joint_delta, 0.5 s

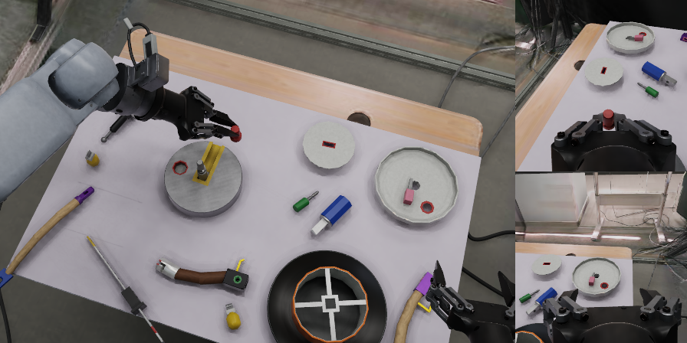R joints -84 42 20 137 60 -35 34, 417 -205 211, 80 14 -58, 15 -99 -3, 90. L joints 21 -38 20 -73 -25 13 54, 566 211 122, 28 -66 -70, -93 -36 -4, 16. Camera 156 30 983, 37 12 -92, 32 -95 0

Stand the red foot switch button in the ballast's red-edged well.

L613593460488469431490484
